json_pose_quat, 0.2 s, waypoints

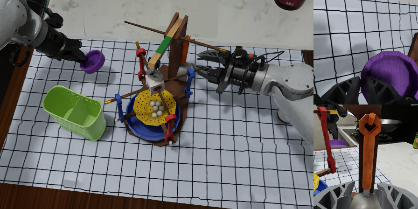R 531 -94 142, 37 90 -22, 92 -38 1, 30. L 534 243 106, 15 -44 -89, -13 -90 42, 6. Camera 88 -12 806, 42 3 -91, 8 -100 0
{"right": {"position": [0.531, -0.094, 0.142], "rotation": [0.346, -0.646, -0.436, -0.522], "gripper": 0.030}, "left": {"position": [0.534, 0.243, 0.106], "rotation": [0.223, 0.970, -0.045, 0.088], "gripper": 0.006}}

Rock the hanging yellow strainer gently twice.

{"right": {"position": [0.504, -0.114, 0.140], "rotation": [0.347, -0.646, -0.435, -0.522], "gripper": 0.024}, "left": {"position": [0.521, 0.237, 0.116], "rotation": [0.283, 0.954, -0.071, 0.070], "gripper": 0.000}}
